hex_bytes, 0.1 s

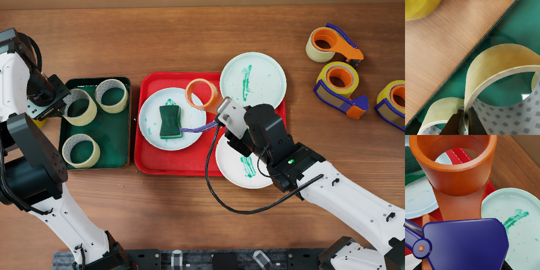R 66 748 302, -37 62 69, 63 -37 68, 40. L -373 788 339, 1 100 -2, 74 1 67, 5. Camera 890, -1 94 33, 100 2 0

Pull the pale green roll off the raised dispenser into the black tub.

800800800800800800FFF8028008327F77FE7FBFFF
